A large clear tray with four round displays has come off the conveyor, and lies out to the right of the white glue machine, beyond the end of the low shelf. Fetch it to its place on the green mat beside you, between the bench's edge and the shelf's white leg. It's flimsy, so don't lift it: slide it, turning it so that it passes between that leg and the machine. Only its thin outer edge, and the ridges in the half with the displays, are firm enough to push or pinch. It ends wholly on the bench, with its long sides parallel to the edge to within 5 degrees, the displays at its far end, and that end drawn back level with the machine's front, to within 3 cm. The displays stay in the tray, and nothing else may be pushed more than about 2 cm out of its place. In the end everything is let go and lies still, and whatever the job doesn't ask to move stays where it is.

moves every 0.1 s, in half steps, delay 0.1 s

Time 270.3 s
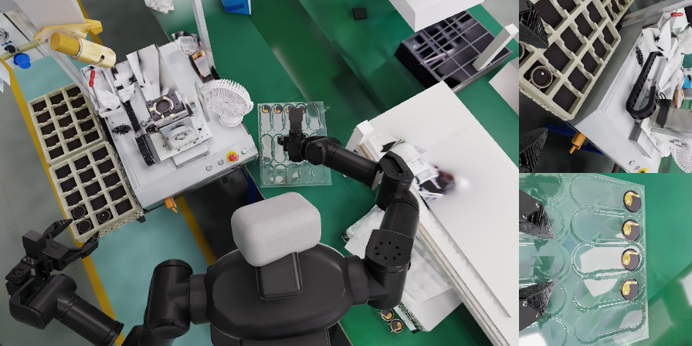C571 R529840399501586551600499499054e592750319 L365789310532558575592500460093e417770222

R496500417
R497502415497498503490
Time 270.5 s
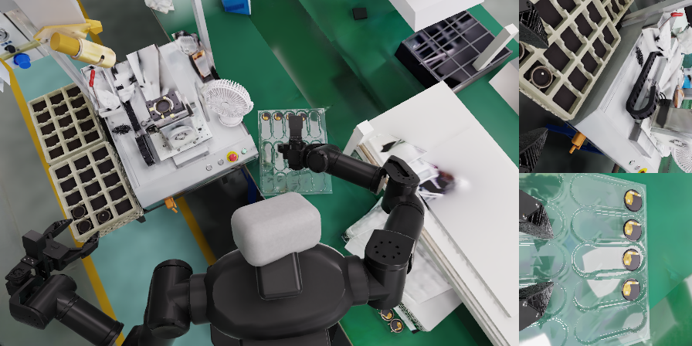C571 R529840391501586551600499499054e596751316 L365789310532558575592500460093e417770222

R497502415
R500500418497498500490
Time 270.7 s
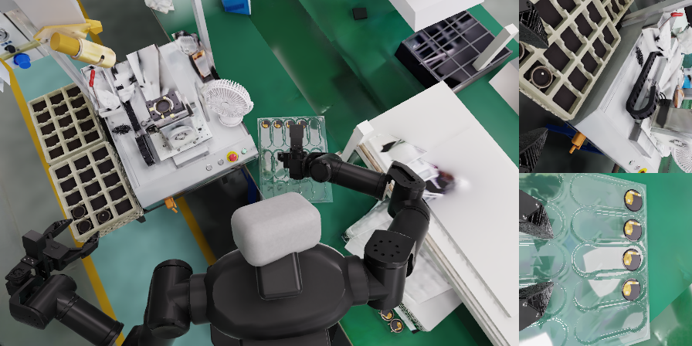C571 R529840383500586550600500500053e600752312 L365789310532558575592500460093e417770222

R498502418497494500490
R502502419497488500490
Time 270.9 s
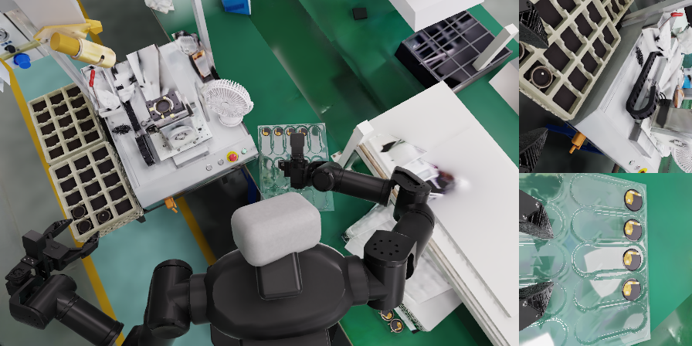C571 R529840375499587549600500501053e604752309 L365789310532558575592500460093e417770222

R508502418497482500490
R515500432498478499490
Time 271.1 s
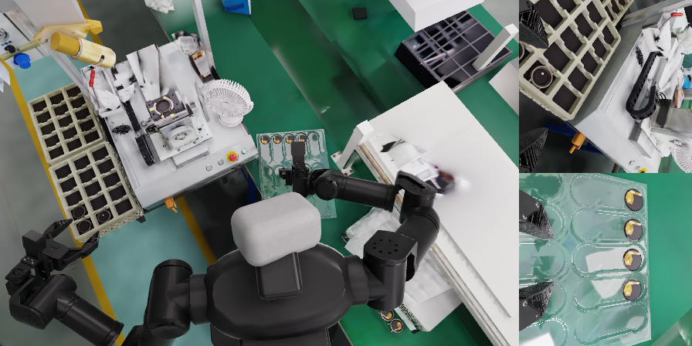C571 R530840367496587549600500507053e608752307 L365789310532558575592500460093e417770222

R518500447498476499490
R522500464498476499490
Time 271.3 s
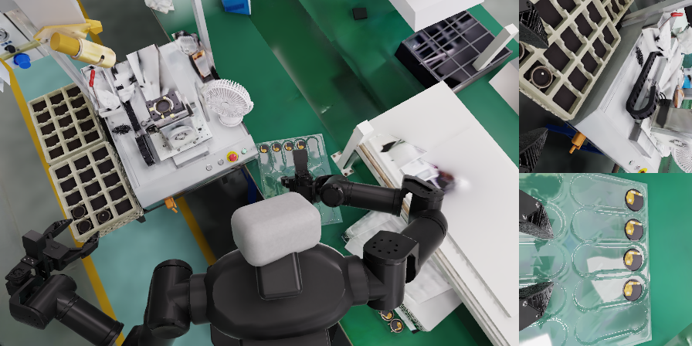C571 R532840361492588547599500516053e612749304 L365789310532558575592500460093e417770222

R524500473498478499490
R527498483500478500490
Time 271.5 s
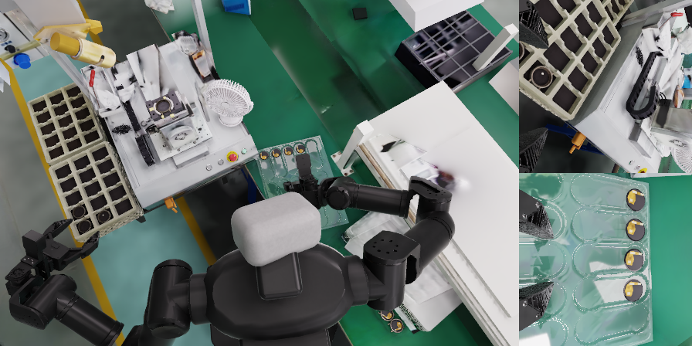C571 R534841357489588546597500524053e616747303 L365789310532558575592500460093e417770222

R526498488500478500490
R523496491500478500490
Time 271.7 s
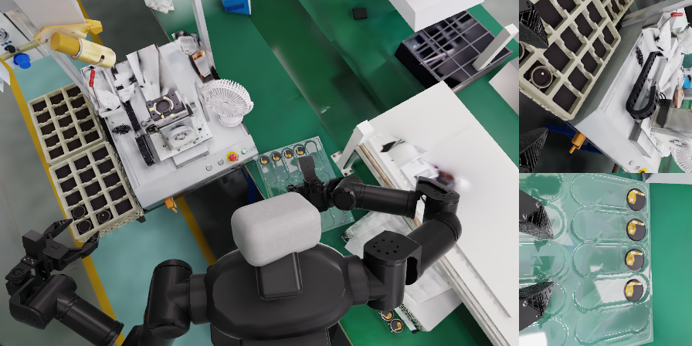C571 R537841356485588544595500532053e619744301 L365789310532558575592500460093e417770222

R515496491500478500490
R509496495500478500490
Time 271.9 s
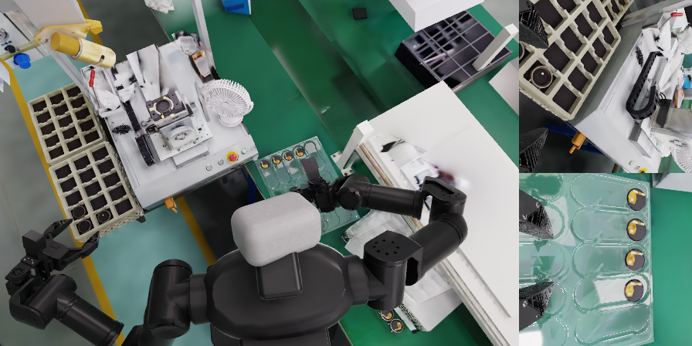C571 R538841354481589543592500540053e621741301 L365789310532558575592500460093e417770222

R504494498498478499490
R499496504498482499490
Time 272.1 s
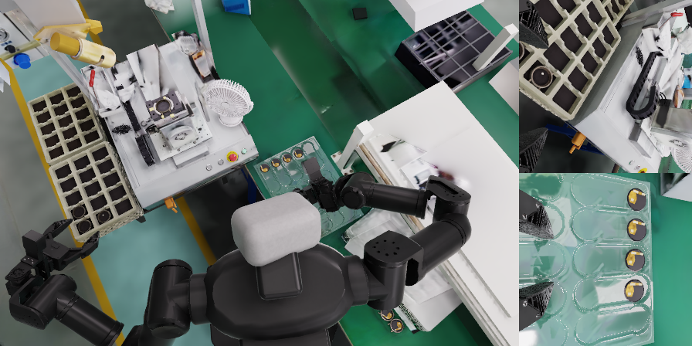C571 R539841353478589540588500548053e622740301 L365789310532558575592500460093e417770222

R495498512500486500490
R498500512500492497490
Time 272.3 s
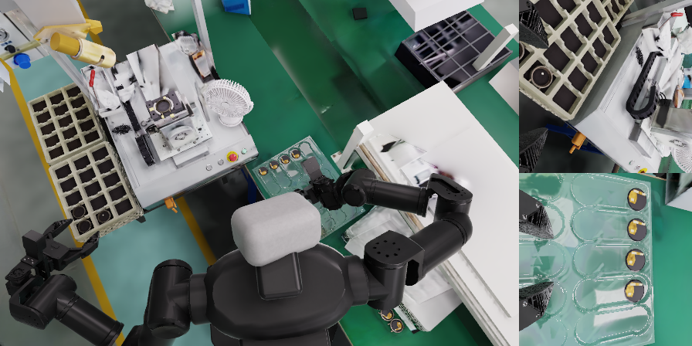C571 R538841354476589538585501552053e622739302 L365789310532558575592500460093e417770222

R496500507500494497490
R496498505
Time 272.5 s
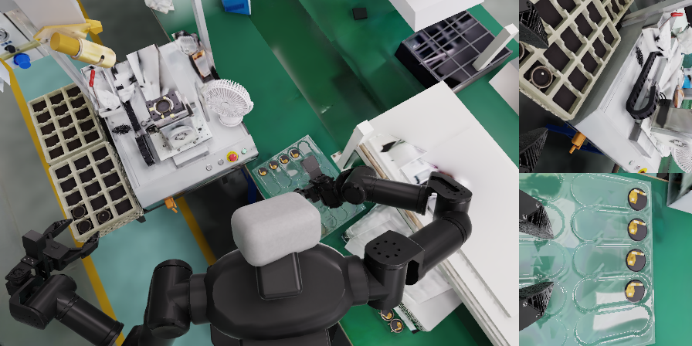C571 R538841354476590537584500554053e621739302 L365789310532558575592500460093e417770222

R499498504
R499500504
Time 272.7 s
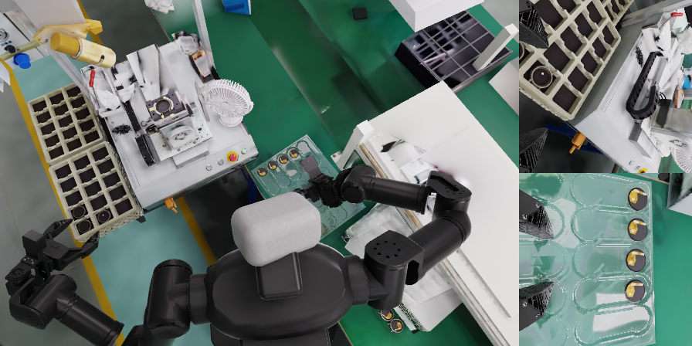C571 R538841354476590537584500555053e621738303 L365789310532558575592500460093e417770222

hold
hold
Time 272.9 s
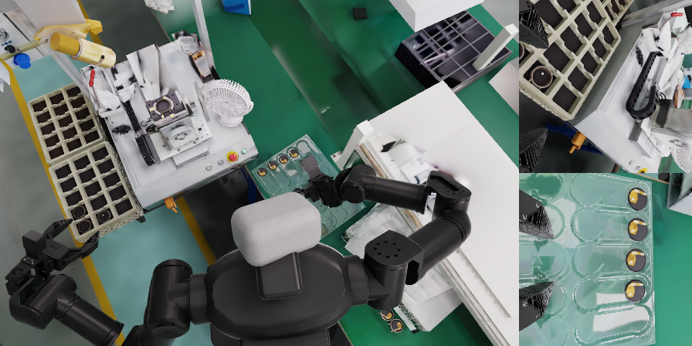C571 R538841354476590537584500555053e621739303 L365789310532558575592500460093e417770222

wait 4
R498498496500502500490
R498498493
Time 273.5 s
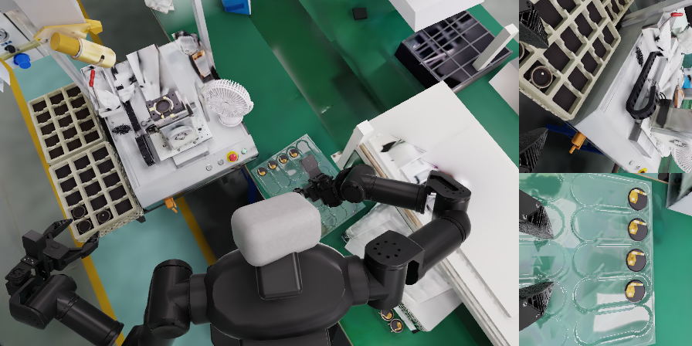C571 R538841355477590538584499554053e621739303 L365789310532558575592500460093e417770222

R494498492497506500490
R494498495496510499490
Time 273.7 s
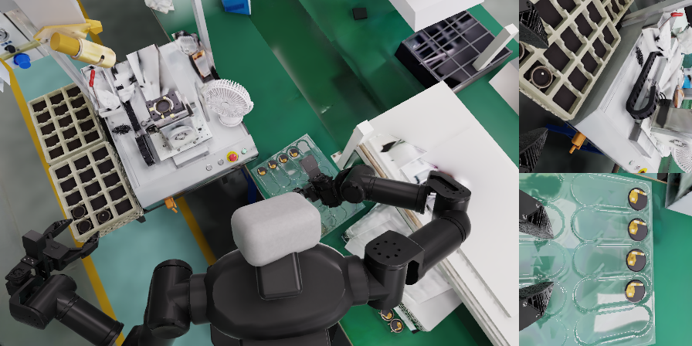C571 R538840354477590537585500553053e621739303 L365789310532558575592500460093e417770222

R494498501497510500490
R499502504500510500490
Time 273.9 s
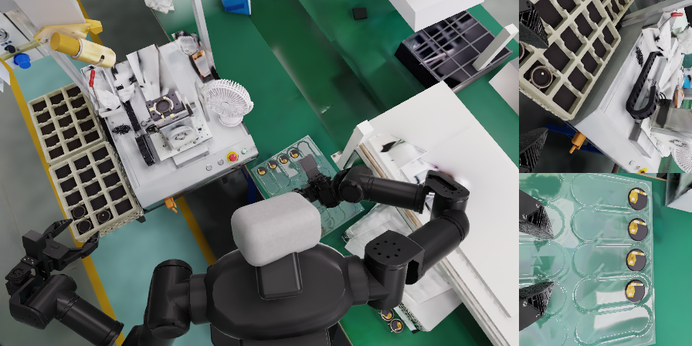C571 R537840354478590537587500550053e620739303 L365789310532558575592500460093e417770222

R503504503498508499490
R501504498
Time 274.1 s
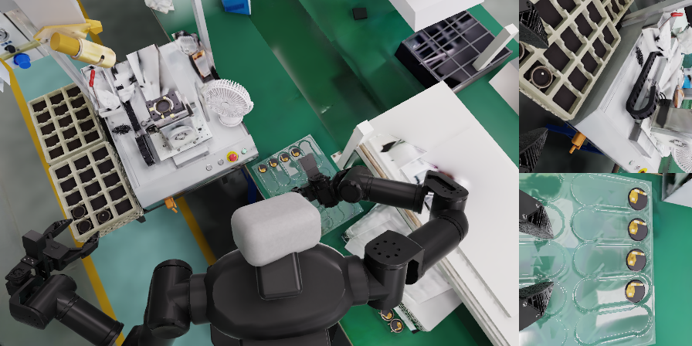C571 R537840354480590538588500547053e620740303 L365789310532558575592500460093e417770222

hold
hold
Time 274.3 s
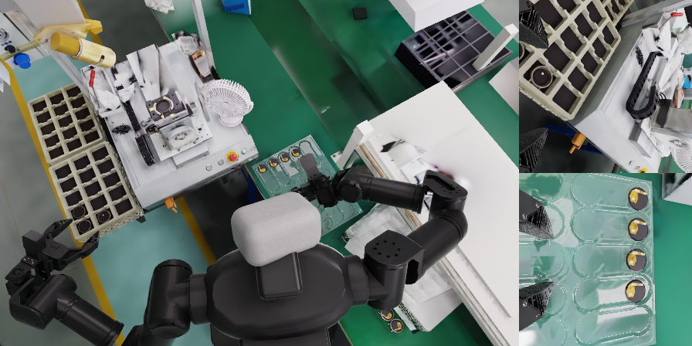C571 R537840354480591537588500547053e620740304 L365789310532558575592500460093e417770222

hold
hold
R501500498500500500519
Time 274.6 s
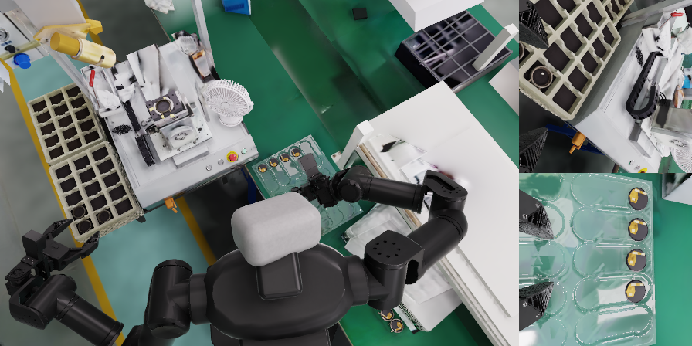C571 R537840355480591537588500547053e620740304 L365789310532558575592500460093e417770222

R501500498500500500519
R501494498500500500516
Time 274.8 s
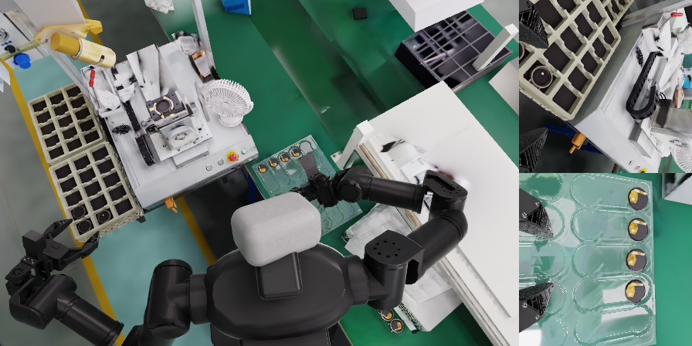C571 R537840354480591537588500547065e620740303 L365789310532558575592500460093e417770222

R501488498500500500507
R497468497
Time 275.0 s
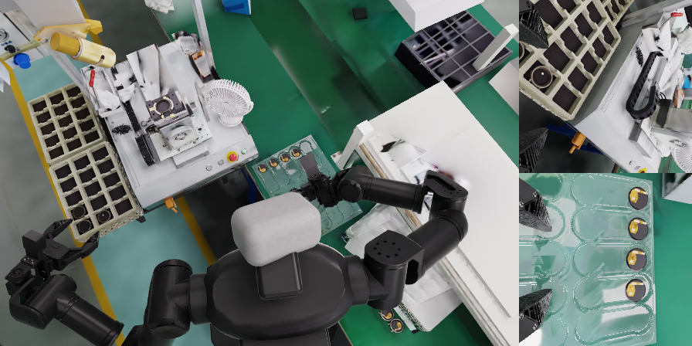C571 R538840354480591537588500547072e620739303 L365789310532558575592500460093e417770222

R496450499
R491434498
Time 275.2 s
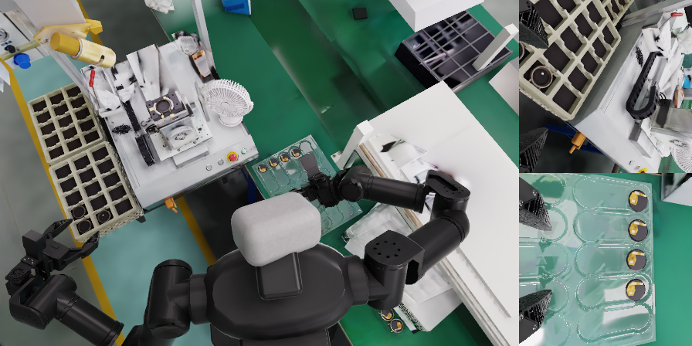C571 R537835353481591537589500546072e621738303 L365789310532558575592500460093e417770222

R491426495
R488434493
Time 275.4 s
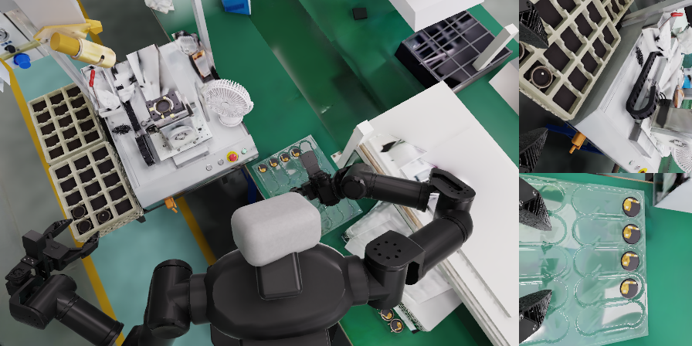C571 R537828352481591537589500546072e622735303 L365789310532558575592500460093e417770222

R489446494
R491464492
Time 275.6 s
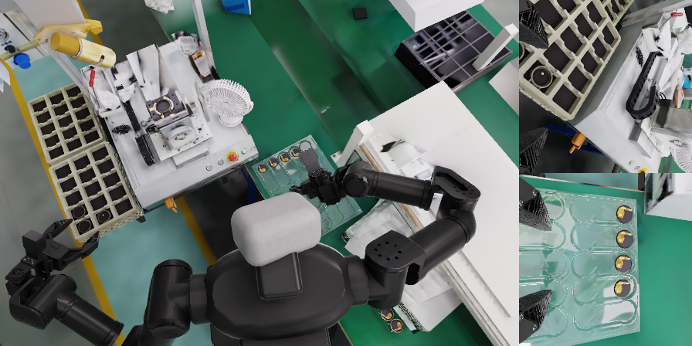C571 R536823351481591537589500546072e623734303 L365789310532558575592500460093e417770222

R494476498
R497488497
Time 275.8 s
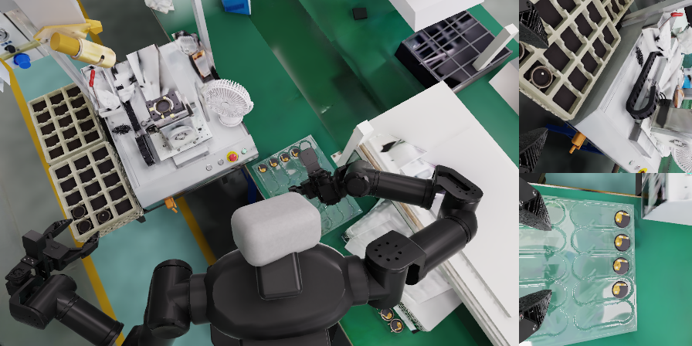C571 R535821351480591537588500547072e623733303 L365789310532558575592500460093e417770222

R500494500
hold
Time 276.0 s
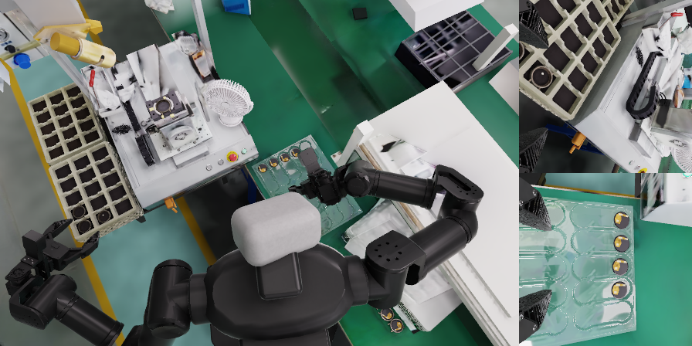C571 R535820351480591537588500547072e624733303 L365789310532558575592500460093e417770222

hold
hold
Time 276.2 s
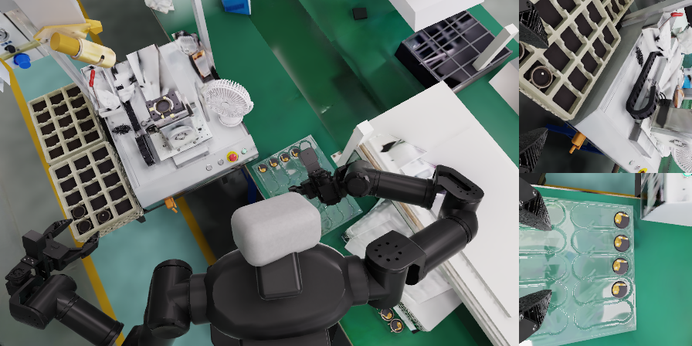C571 R535820351480591537589500547072e624733303 L365789310532558575592500460093e417770222

hold
hold
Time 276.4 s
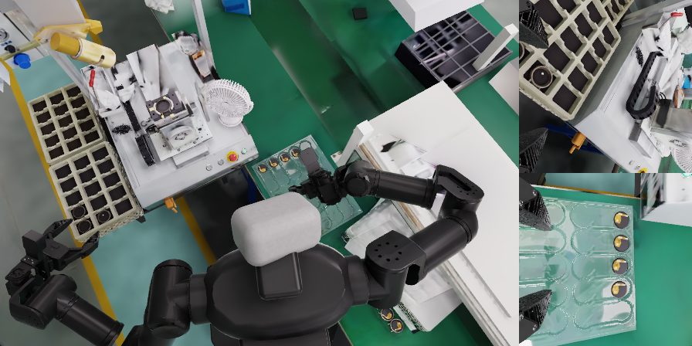C571 R535820351480591537588500547072e624732303 L365789310532558575592500460093e417770222

hold
hold
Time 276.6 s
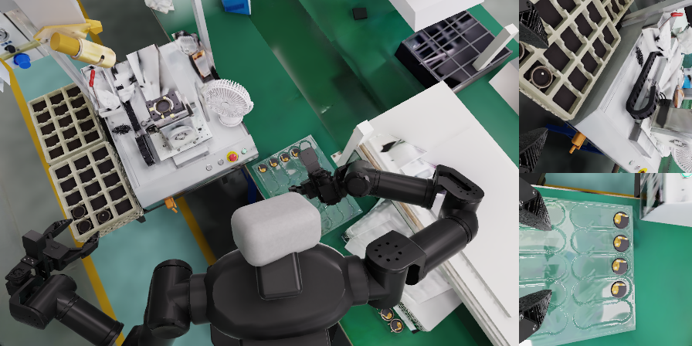C571 R535820351480591537588500547072e624732303 L365789310532558575592500460093e417770222

hold
hold
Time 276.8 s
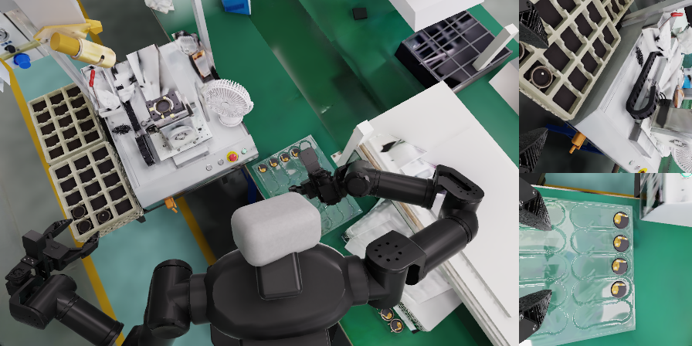C571 R535820351480591537588500547072e624732303 L365789310532558575592500460093e417770222

hold
hold
